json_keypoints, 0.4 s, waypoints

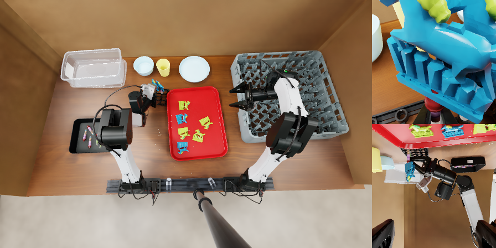R 374 -187 198, 8 89 -45, -99 11 4, 67. L 503 192 44, 85 -38 -36, -43 -90 -6, 10. Camera 29 30 895, 31 -1 -95, -2 -100 0
{"right": {"points": [364.1, -293.5, 251.5, 416.9, -191.2, 196.3, 330.2, -181.9, 199.6]}, "left": {"points": [401.2, 237.8, 87.5, 496.9, 178.4, 43.6, 509.6, 205.1, 45.2]}}

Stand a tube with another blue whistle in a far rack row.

{"right": {"points": [364.4, -293.6, 251.5, 417.4, -191.3, 196.2, 330.2, -181.9, 199.7]}, "left": {"points": [402.5, 242.0, 79.9, 498.4, 183.4, 36.2, 508.4, 203.7, 36.9]}}
